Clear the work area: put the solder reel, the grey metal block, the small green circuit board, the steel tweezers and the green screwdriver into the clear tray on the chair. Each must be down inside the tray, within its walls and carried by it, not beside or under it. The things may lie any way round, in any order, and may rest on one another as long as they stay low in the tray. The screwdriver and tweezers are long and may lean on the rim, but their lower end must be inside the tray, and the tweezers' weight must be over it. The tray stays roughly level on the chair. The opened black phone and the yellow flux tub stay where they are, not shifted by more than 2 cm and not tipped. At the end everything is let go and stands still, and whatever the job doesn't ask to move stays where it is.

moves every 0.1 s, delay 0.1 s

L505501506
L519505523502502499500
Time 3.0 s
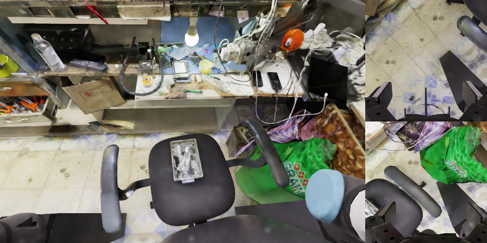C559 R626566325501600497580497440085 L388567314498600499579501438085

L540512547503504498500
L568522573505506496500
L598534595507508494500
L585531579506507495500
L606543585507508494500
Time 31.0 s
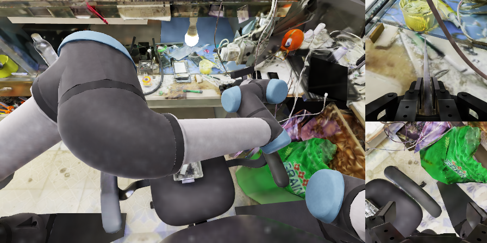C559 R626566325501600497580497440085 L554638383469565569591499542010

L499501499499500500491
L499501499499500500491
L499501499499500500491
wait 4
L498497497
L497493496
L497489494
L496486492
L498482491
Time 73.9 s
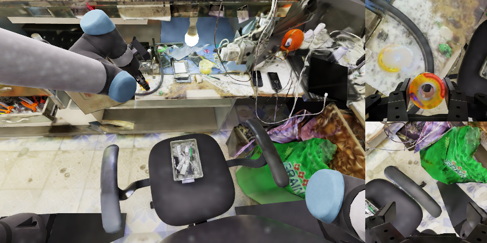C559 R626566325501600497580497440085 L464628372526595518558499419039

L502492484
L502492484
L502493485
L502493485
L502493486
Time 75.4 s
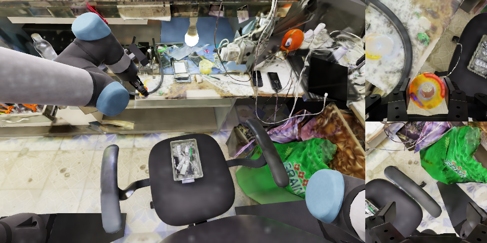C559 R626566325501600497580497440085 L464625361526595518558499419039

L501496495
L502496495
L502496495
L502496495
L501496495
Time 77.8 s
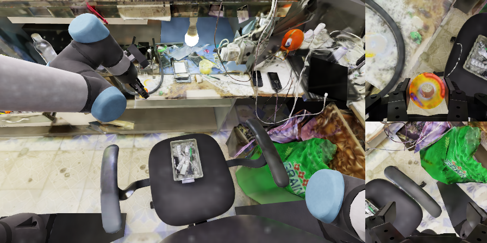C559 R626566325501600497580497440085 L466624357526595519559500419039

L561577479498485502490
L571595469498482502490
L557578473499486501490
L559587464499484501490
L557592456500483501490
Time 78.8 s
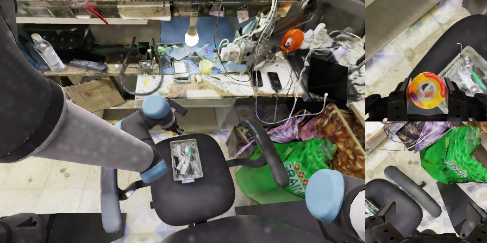C559 R626566325501600497580497440085 L498670338518595524581500441039

L519555464502490499490
L512538475501493499490
L506524485500496500490
L503514492
L501509496
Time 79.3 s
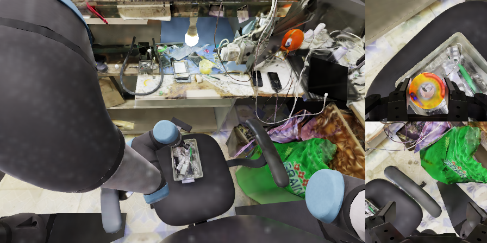C559 R626566325501600497580497440085 L503684328516595528586500449039

L500506498
L500505499
L500503500
L500502500
hold
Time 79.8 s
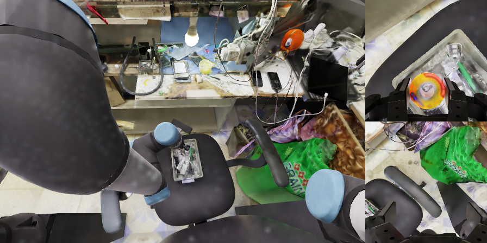C559 R626566325501600497580497440085 L503686327516595527586500450039

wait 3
L499505500
L499511500
L499511500
L500514501
L500514501
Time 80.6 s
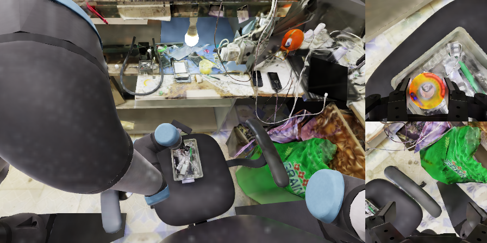C559 R626566325501600497580497440085 L503688327516595527586500450039

L501513501
L500514501
L500513501
L500510501
L500507501
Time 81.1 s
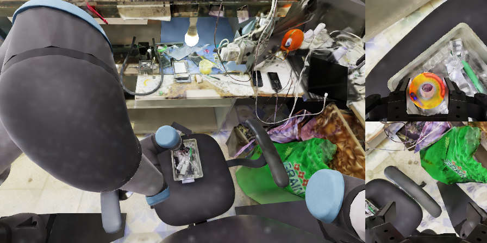C559 R626566325501600497580497440085 L503692327516595527586500450039

L500504501
L500502501500500499515
L500500501500500499515
L500499501500500499515
L500499500500500500515
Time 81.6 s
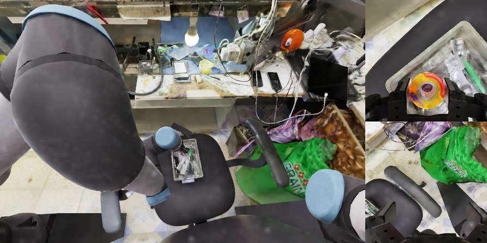C559 R626566325501600497580497440085 L503694327516595527586500449041

L500499500500500500512
hold
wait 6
L500494499
L500489498
L499485498
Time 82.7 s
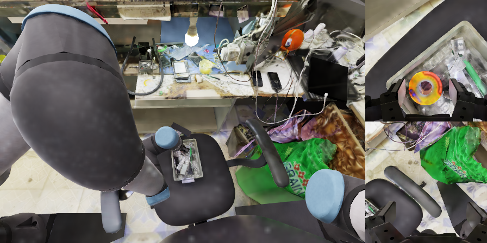C559 R626566325501600497580497440085 L503693327516595527586500449054

L499482497
L499480497
L499479496
L500484497500500500489
L501489498500500500489
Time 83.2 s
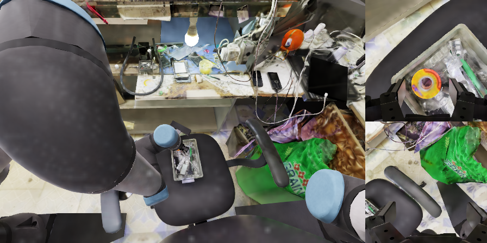C559 R626566325501600497580497440085 L502688327516595527586500450054

L501494499500500500489
L501497499
L501498499
hold
hold
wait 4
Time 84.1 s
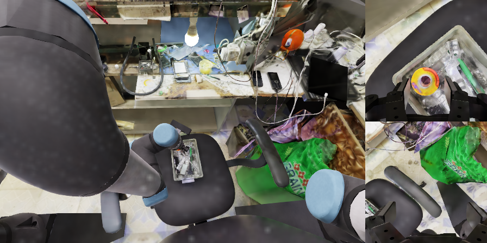C559 R626566325501600497580497440085 L502686326516595527586500450043

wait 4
L500498503499498499500
L500491509497492498500
L499480518492482496500
L497465529487471493500
L493449539482461491500
L487432548478451489500
L480418553475445488500
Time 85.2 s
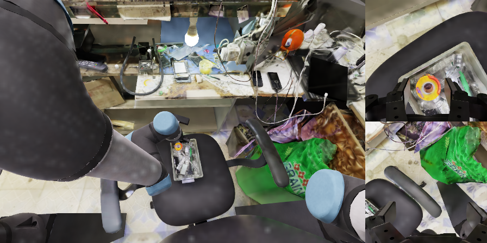C559 R626566325501600497580497440085 L502679332515597521595492469043

L472406555473440488500
L465398553472439489500
L461396548472441490500
L459400540474446491500
L462412532478454493500
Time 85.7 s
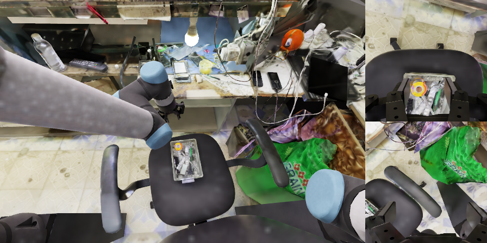C559 R626566325501600497580497440085 L494652347519598504593481532043

L470432523484465495500
L479455515489477497500
L488473509494487498500
L494486505497493499500
L497492503499497499500
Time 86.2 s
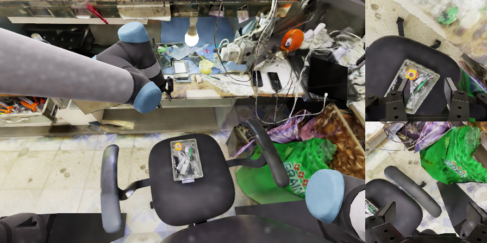C559 R626566325501600497580497440085 L486634353523597495576485564043

L498496502
L499497502
L499498502
hold
hold
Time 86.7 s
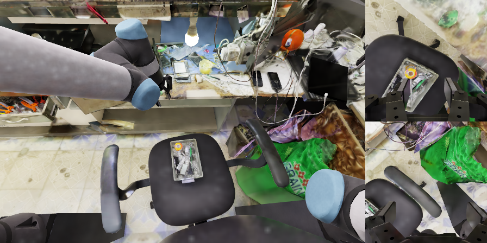C559 R626566325501600497580497440085 L485632354524597495574485565043

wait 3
L498501503498496499500
L492502513493485497500
L484503525487471495500
L475505536481459493500
L471506540478454492500
L473506536480459493500
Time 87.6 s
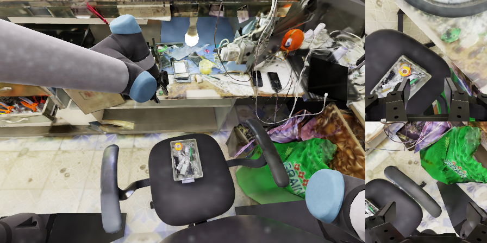C559 R626566325501600497580497440085 L482632359529595492559488580043

L479506526486471495500
L487505516491482497500
L492505508495490499500
L496505503497495500500
L498505501
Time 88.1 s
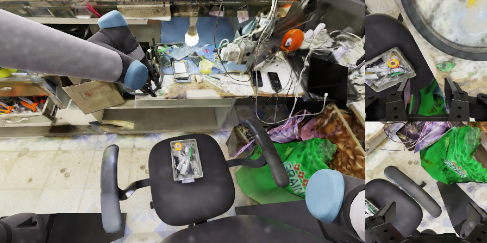C559 R626566325501600497580497440085 L477632367537592489533498594043

L499505500
L499504499
L500503499
L500502499
hold
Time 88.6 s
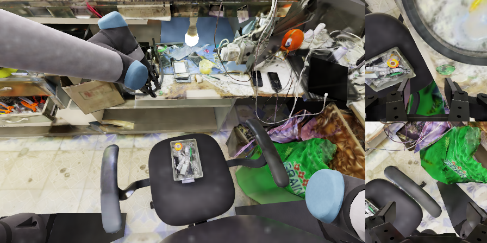C559 R626566325501600497580497440085 L477633367537592489531499595043

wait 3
L503501505
L505502510
L507504514
L509506517
L509508517500500499500
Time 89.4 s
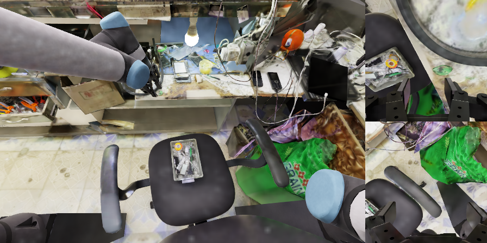C559 R626566325501600497580497440085 L478634369537592488532499595043

L509510516
L507511512
L506513508
L504511505
L503510503
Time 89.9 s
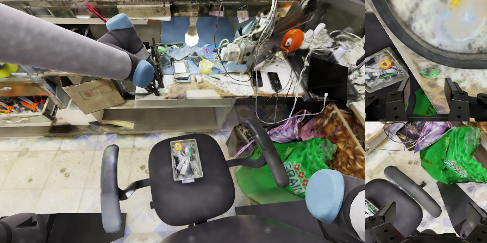C559 R626566325501600497580497440085 L480637373537592488532499595043

L502508502
L502507501
L502505501
L502503501
L502502500
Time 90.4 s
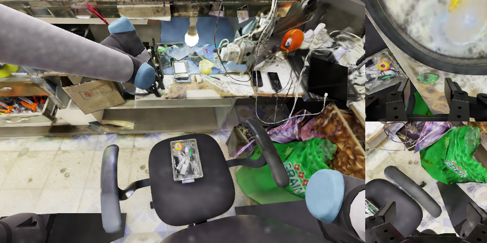C559 R626566325501600497580497440085 L481639373538592488532499595043

L501500500
L501500500500500500460
L501500500500500500460
L501500500500500500460
hold
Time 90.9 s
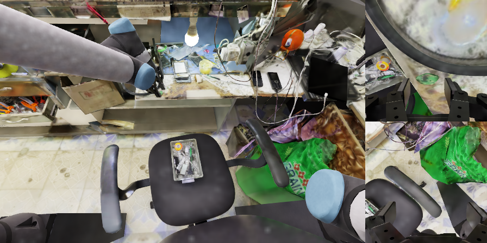C559 R626566325501600497580497440085 L481640373538592488532499595036

L499497501500500500472
L499498501500500500473
L499498501500500500473
L499498501500500500473
L499498500
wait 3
L499494498
L500490496
L500486494
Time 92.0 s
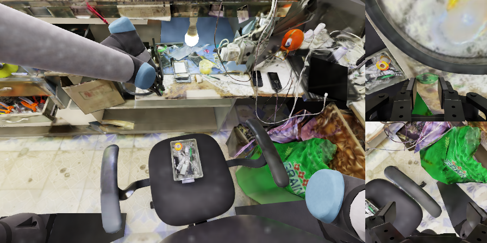C559 R626566325501600497580497440085 L481639373538592488532499595027

L500484491
L501484488
L501484485
L502485483
L502485481
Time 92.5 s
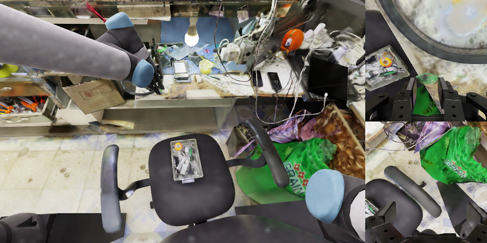C559 R626566325501600497580497440085 L481635371538592488532499595027

L502486480
L502486479
L502486479
L502486479
L502489484
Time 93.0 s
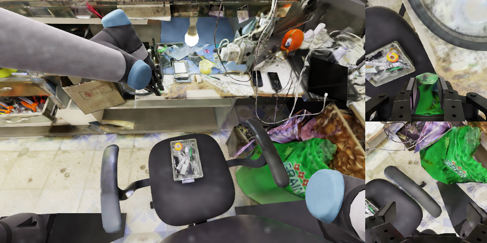C559 R626566325501600497580497440085 L481630365538592488532499595027

L501492489
L501496493
L501498496
L501499498
hold
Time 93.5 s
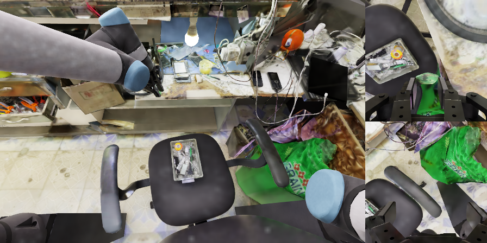C559 R626566325501600497580497440085 L481628362538592488532499595027

hold
L505506496
L515523488500500502490
L529547474500500504490
L542575455500500506490
L552600435500500508490
